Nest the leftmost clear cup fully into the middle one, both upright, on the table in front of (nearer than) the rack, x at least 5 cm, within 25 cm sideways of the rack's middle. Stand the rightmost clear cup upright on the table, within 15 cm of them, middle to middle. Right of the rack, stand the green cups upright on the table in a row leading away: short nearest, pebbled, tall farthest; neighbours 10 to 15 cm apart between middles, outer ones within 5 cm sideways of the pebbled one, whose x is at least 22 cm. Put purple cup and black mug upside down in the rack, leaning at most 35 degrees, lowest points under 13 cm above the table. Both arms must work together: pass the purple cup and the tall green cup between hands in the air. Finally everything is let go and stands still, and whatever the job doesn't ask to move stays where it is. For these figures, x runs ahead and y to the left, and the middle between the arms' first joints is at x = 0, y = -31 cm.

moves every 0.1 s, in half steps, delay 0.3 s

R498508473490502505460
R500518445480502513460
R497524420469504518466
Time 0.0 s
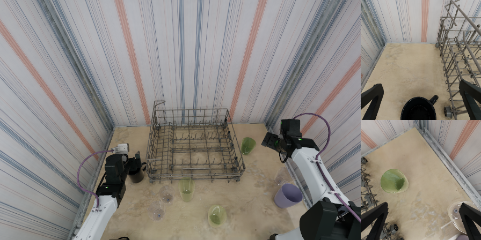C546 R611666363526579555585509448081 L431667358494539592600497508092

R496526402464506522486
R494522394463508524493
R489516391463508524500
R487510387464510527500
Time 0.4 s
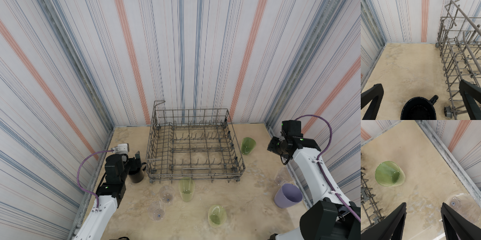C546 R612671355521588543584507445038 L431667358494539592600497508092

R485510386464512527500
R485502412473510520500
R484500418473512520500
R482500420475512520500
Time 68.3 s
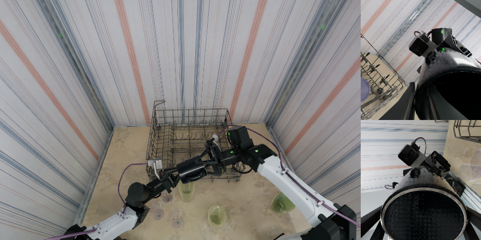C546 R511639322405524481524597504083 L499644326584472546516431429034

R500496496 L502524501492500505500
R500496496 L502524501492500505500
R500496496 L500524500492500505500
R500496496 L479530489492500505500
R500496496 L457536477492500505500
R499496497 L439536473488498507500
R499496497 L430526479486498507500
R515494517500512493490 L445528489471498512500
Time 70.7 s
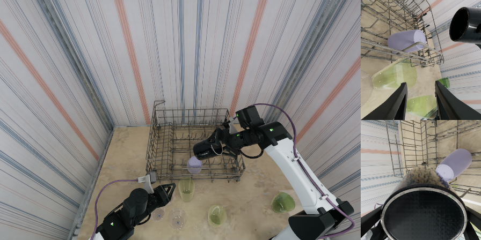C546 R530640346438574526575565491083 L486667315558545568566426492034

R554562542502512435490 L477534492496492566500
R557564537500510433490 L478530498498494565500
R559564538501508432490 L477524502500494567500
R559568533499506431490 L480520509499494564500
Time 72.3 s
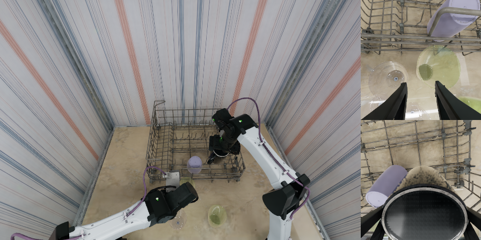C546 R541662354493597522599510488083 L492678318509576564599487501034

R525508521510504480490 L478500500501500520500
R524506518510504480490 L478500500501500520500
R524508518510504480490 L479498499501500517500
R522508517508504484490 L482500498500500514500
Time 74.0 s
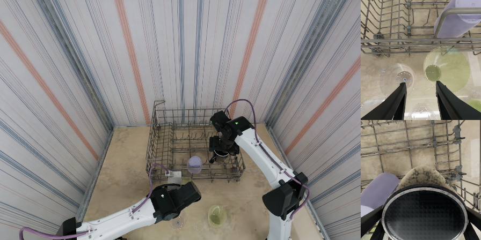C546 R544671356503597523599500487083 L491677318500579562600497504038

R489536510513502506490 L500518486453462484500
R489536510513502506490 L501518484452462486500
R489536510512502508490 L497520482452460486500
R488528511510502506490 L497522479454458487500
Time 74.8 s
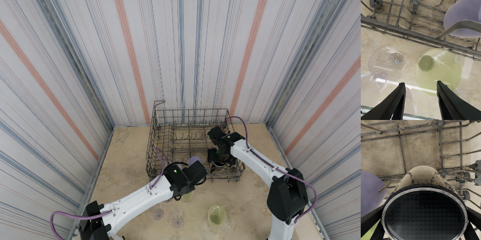C546 R544689355503597524599500487083 L493679320495594534593493536038

R493500507 L494542487480482494500
R494500506 L493542488483486496500
R494500506 L492542490486490496500
R494500506 L496542495489490495500
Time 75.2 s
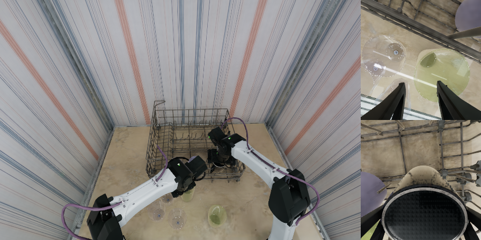C546 R544689355502597525599501487083 L493683320493597523589495546038

R494500506 L499540497490492494500
R495500504 L500538500490492494500
L500538500490492494500
R503502495 L500532500492492495500
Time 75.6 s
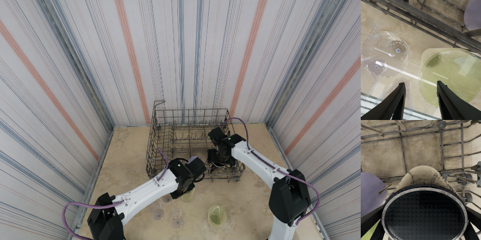C546 R543689356501596527599502487083 L492686319492597522588497547038

R505502492 L499528497492492495500
R505502492 L500522496492492495500
R504502493 L500522496492492495500
R504502493 L499522494491492496500
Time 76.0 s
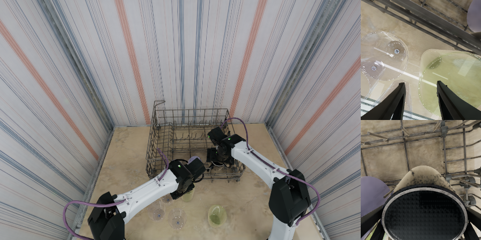C546 R542688357500596529599504487083 L493688320493597521588496547038

R504502493 L499522494491494496500
R504502493 L499518494491494496500
R503502495 L499512497495496497500
L501504498
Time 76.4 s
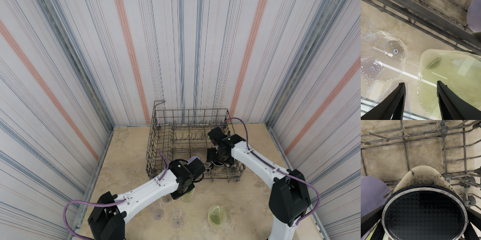C546 R543689357501596528599503487083 L492690320493598519587497549038

hold
hold
hold
hold
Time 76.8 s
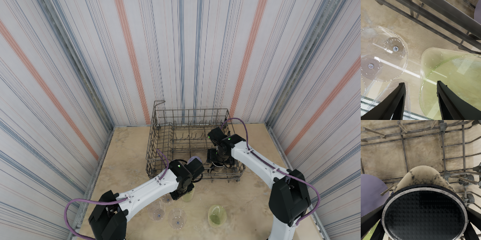C546 R543689356501596527599503487083 L493691319494598517586496550038

R499500502500500500514 L500498500500500500462
R498500503500500500508 L498498499500500500462
R499500502500500500508 L499498502500500500485
R498504499 L497498501500500500495
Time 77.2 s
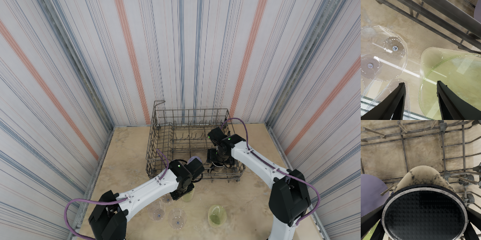C546 R543688356501596527599502487087 L493691319494598517586496550011

R498506496 L499498502500500500495
R498506496 L499498502502500501495
R498480489
R497452482
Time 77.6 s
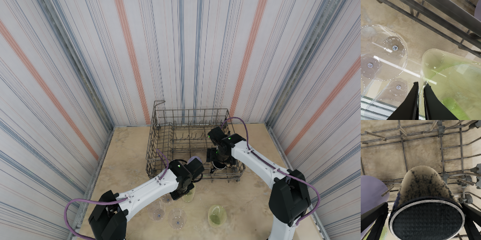C546 R543688357502596528599502486090 L493691319495598517586496551006

R496426476502498504500
R494412468504494505500
R495412459506492506500
R500406445509486508500
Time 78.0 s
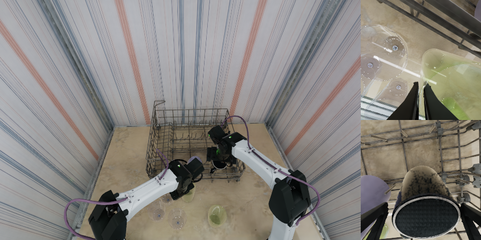C546 R543682357501596529599503486091 L493691319495598517586496551006

R503408436511480512500
R502420437511478512500
R499438428513468513500
R497460420511460512500
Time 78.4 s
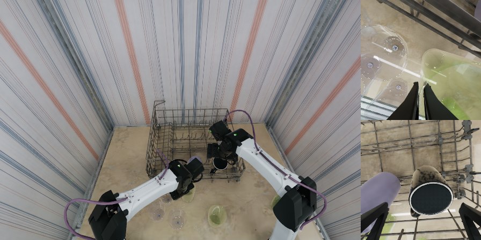C546 R542669353496593536599508490091 L493691319495598517586496551006

R493476415511452512500 L499470502
R485472424519448515500 L500440500
R478474434525446516500 L503422488499516502495
R472476439529446518500 L504420472496530502495
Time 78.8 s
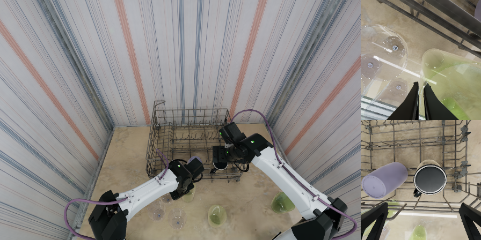C546 R543661341486591540599514504091 L493691319494598517586496551006

R471480446531446518500 L500434460495544504495
R470480447534446517500 L500436452496552502495
R469480449537446517500 L508426455500558496495
R467480451539446518500 L513416461505560489495
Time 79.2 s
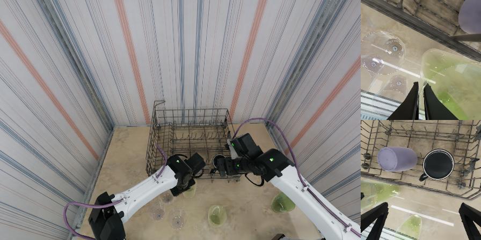C546 R543658328469585544594519529091 L494682318495598518591497542007

R469480452540448516500 L517412466507560485495
R468480453541450517500 L519414467508560484495
R468478453543450518500 L523418467509560482495
R470480455544450516500 L525418468512562481495
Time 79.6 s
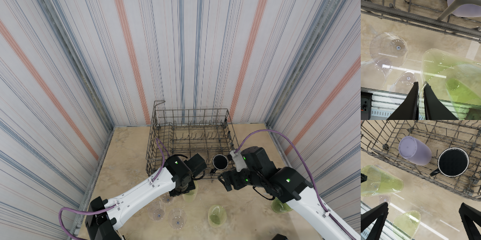C546 R542657319455576547584519551091 L495673315501598522598496518007

R469478456546452517500 L528418468513562480495
R466478457547452516500 L530416467514562478495
R466480457549452517500 L533416467515562476495
R468478458549454517500 L533416467515562476495
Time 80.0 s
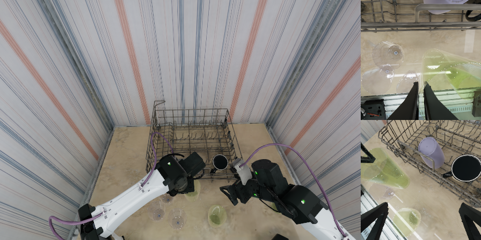C546 R540656311441565548571513569091 L497664314510596526599491492007

R468480458550456518500 L528432471511548479495
R465476458553456517500 L523448475506534483495
R461478461553456517500 L520462477503522485495
R458478466551458516500 L518466479503516485495
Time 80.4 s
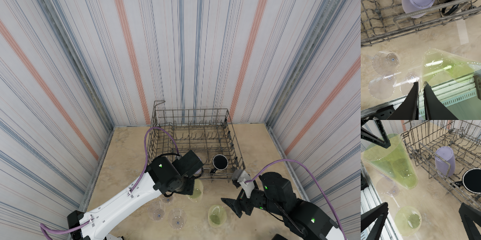C546 R538656304429553547557503582091 L499657312520594528595489470007

R465478477542468515500 L517466480501514484495
R464482489534476514500 L517466480501512484495
R466482497527482513500 L514468485501510487495
R467484500524484511500 L511476490502506489495
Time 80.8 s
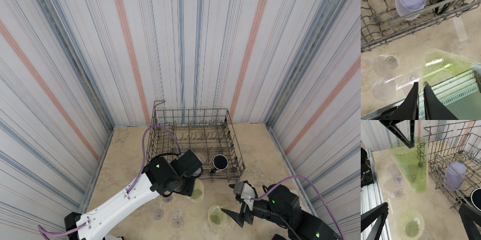C546 R535656299420542543544492590091 L499657311521594528594489466007

R468486501521488511500 L506490494500504493495
R469490504518490509500
R471496505517492506500 L503504502
R475494510517494506500 L502506504
